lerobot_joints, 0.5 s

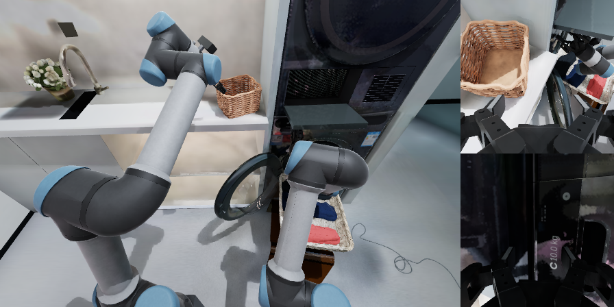R joints -199 -42 103 -269 -73 98, 697 -279 80, 89 -1 45, 45 -1 -89, 60. L joints -198 -74 54 -97 -115 40, 652 66 322, 26 -52 -81, -90 -44 0, 85. Camera -90 12 723, 69 2 -72, 0 -100 -3
{"right_j1.pos": -199.4, "right_j2.pos": -42.1, "right_j3.pos": 103.2, "right_j4.pos": -269.1, "right_j5.pos": -72.9, "right_j6.pos": 98.4, "right_grip.pos": 71, "left_j1.pos": -198.4, "left_j2.pos": -73.9, "left_j3.pos": 54.4, "left_j4.pos": -97.3, "left_j5.pos": -114.9, "left_j6.pos": 39.7, "left_grip.pos": 100}

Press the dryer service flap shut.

{"right_j1.pos": -201.3, "right_j2.pos": -44.7, "right_j3.pos": 110.3, "right_j4.pos": -272.3, "right_j5.pos": -70.7, "right_j6.pos": 99.2, "right_grip.pos": 24, "left_j1.pos": -198.4, "left_j2.pos": -73.9, "left_j3.pos": 54.4, "left_j4.pos": -97.3, "left_j5.pos": -114.9, "left_j6.pos": 39.7, "left_grip.pos": 100}
